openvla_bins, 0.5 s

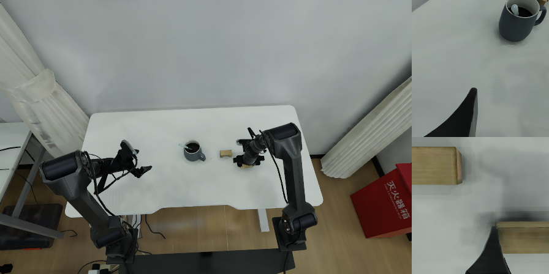R 202 133 1152, 1 40 91, 100 -7 2, 60. L -278 100 1013, 59 -7 81, 65 64 -42, 99. Camera 1079, -1 -52 -85

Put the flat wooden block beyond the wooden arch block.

105 89 124 128 128 128 125 128 128 128 128 128 128 255
